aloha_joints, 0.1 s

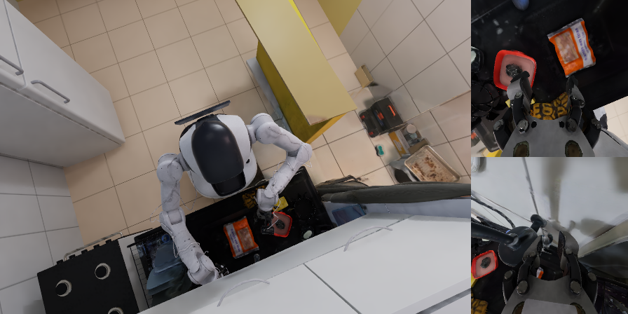R joints -30 -65 66 -83 -50 -1 56, 681 -185 454, 86 35 -39, 37 -93 0, 29. L joints 45 -53 -34 -117 47 36 -70, 431 80 246, 53 -24 -81, -42 -91 0, 68. Camera 273 -22 1631, -18 8 -98, 39 92 0
[0.778, -0.932, -0.592, -2.047, 0.817, 0.633, -1.222, 0.56, -0.530, -1.130, 1.160, -1.449, -0.864, -0.011, 0.974, 0.25]

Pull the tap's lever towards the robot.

[0.778, -0.932, -0.592, -2.047, 0.817, 0.633, -1.222, 0.57, -0.516, -1.147, 1.148, -1.413, -0.872, -0.021, 0.958, 0.24]
